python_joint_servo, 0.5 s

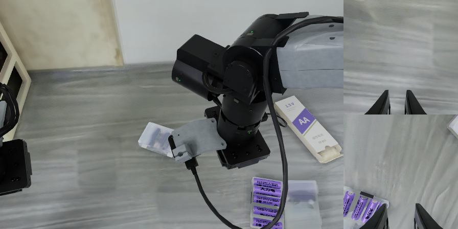R joints 50 97 73 -63 2 -54, 206 -66 87, 5 0 -100, 97 23 5, 27. L joints -16 46 41 -63 -10 -24, 179 280 122, 41 6 -91, 17 -99 1, 17. Camera -59 37 551, 62 -2 -79, -6 -100 -2
right.servo_j([0.869, 1.694, 1.274, -1.107, 0.039, -0.938])
right.gripper.move(0.027)
left.servo_j([-0.277, 0.804, 0.720, -1.095, -0.176, -0.410])
left.gripper.move(0.017)

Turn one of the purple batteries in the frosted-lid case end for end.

right.servo_j([0.824, 1.477, 1.041, -1.142, 0.012, -0.560])
left.gripper.move(0.018)
